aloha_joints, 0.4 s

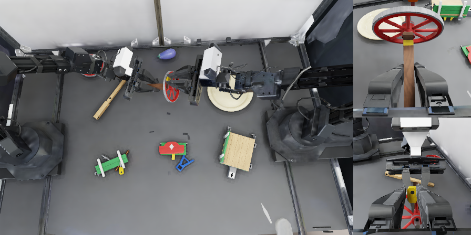R joints -22 -4 45 -14 -27 10, 153 -28 216, 26 93 -24, 96 -27 1, 14. L joints 40 17 31 81 -51 -44, 176 21 119, -24 -89 -39, -96 27 -2, 14. Camera -162 -30 810, 31 -1 -95, -6 -100 -1
[0.700, 0.299, 0.547, 1.414, -0.887, -0.776, 0.22, -0.382, -0.078, 0.789, -0.245, -0.472, 0.178, 0.23]

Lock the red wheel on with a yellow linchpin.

[0.700, 0.299, 0.547, 1.414, -0.887, -0.776, 0.00, -0.397, -0.049, 0.801, -0.236, -0.518, 0.166, 0.00]
